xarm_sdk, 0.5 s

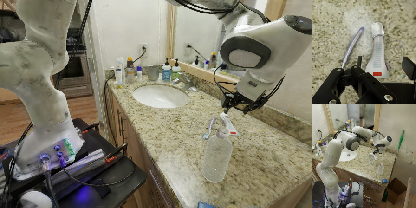R 505 -444 91, 37 30 -88, 62 -78 0, 71. Camera -97 -567 382, 67 60 -45, 67 -74 1
arm.set_servo_cartesian([504.6, -444.1, 91.0, -179.9, -28.4, 38.6])
arm.set_gripper_position(685)

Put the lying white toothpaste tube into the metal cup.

arm.set_servo_cartesian([525.1, -433.6, 51.0, -179.9, -28.5, 38.7])
arm.set_gripper_position(677)
